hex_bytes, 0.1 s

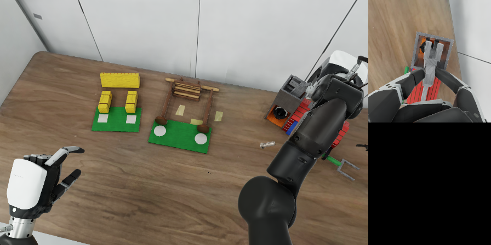R 330 572 418, -11 99 10, 44 -4 90, 13, tips -7 138 176, -4 172 170, -12 129 110, -34 125 105, -51 127 109. L -248 599 217, 61 60 52, 25 -76 60, 47, tips 55 122 171, 51 190 164, 41 132 105, 62 129 97, 78 128 96. Camera 764, 0 88 48, 100 0 0

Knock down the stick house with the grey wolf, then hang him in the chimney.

7F57F682881A8427FEFFF80080080080080080080080080080080080080080080080080080080080080083A800800800800800800800800800800800800800800800
